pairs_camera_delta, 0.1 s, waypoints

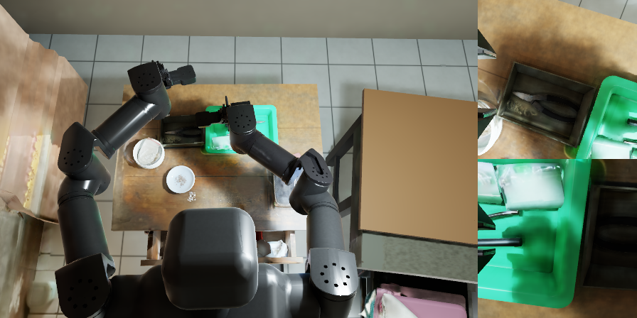R -19 -130 1303, -5 7 100, -12 -99 6, 19. L -255 -173 1195, -1 30 96, 35 90 -27, 50. Camera 1259, 1 -30 -95

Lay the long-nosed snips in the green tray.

R: position x=+22 y=+12 z=-59 rotation rx=+0.6 ry=+0.1 rz=-0.2 grip=+1 | L: position x=+1 y=+0 z=+0 rotation rx=+0.1 ry=-0.1 rz=+0.0 grip=+1
